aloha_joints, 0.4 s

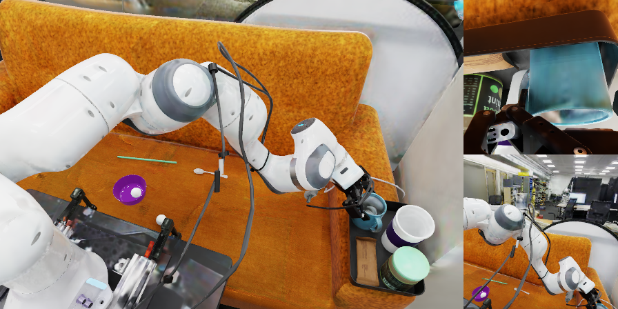R joints -12 89 -44 -77 -2 171 84, 485 -613 228, -6 -71 -70, 100 -9 0, 88. Camera -74 -383 1065, 57 20 -79, 33 -94 0
[-0.217, 1.548, -0.767, -1.347, -0.036, 2.985, 1.469, 1.00]

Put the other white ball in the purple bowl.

[-0.050, 1.272, -0.752, -1.718, -0.054, 3.019, 1.424, 1.00]
